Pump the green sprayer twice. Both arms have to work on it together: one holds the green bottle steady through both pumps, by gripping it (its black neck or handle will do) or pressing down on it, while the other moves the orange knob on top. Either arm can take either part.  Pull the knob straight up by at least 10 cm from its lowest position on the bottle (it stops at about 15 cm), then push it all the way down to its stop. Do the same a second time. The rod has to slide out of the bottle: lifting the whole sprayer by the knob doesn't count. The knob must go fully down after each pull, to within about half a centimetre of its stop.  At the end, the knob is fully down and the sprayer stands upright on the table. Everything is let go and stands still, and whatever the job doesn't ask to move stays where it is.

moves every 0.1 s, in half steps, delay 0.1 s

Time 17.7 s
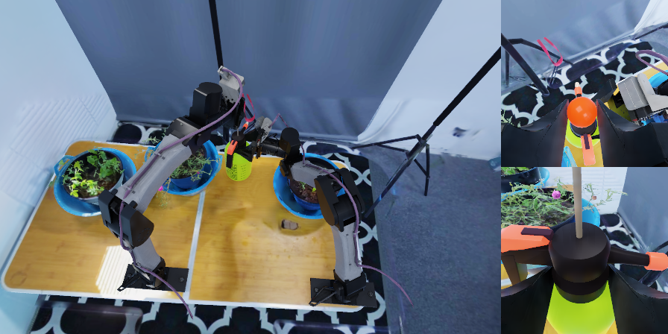C558 R485698398404496527527502596059 L489660403549536580585501448032

L497568495
L497564495
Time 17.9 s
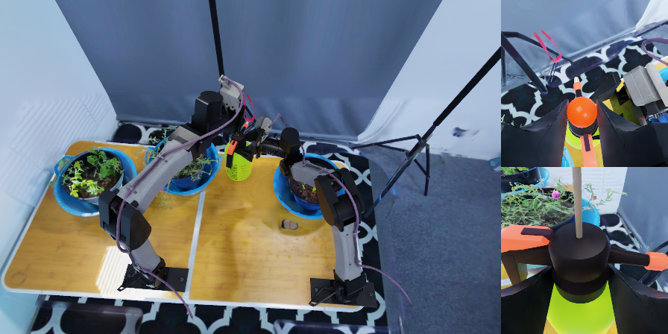C558 R485698398404495528527502596059 L489667403548536580585501448032

L497560495
L497562495
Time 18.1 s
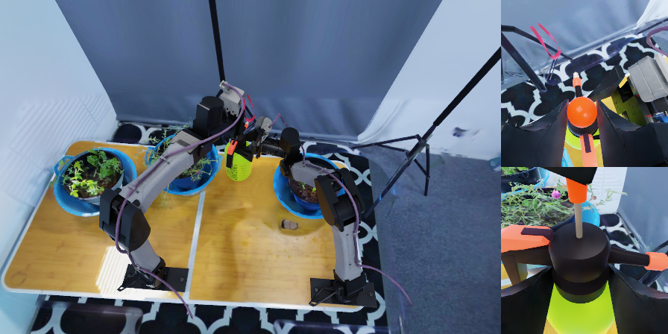C558 R485698398404496528528502596059 L489671403548537579585501448032

L498546497
L497538495
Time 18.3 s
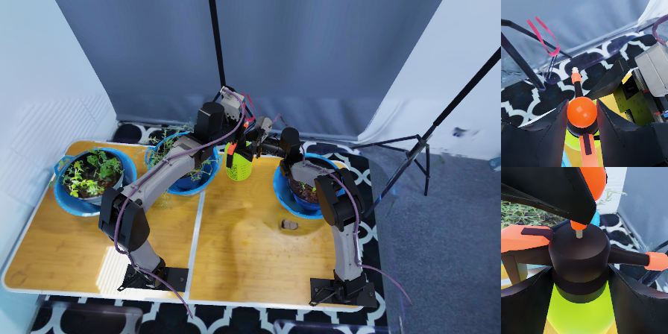C558 R485698398404496528528502596059 L489676403548537579585501448032

L498534497
L497536495
